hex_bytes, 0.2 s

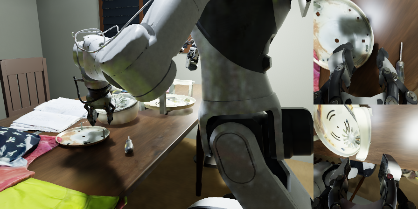R 187 140 1373, -35 91 -22, 51 38 78, 56. L -190 265 784, -2 94 35, 100 1 3, 41. Camera 332, 0 25 97, 100 0 0

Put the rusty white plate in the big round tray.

80080080080080080089B7B381791580680A7DBA9C
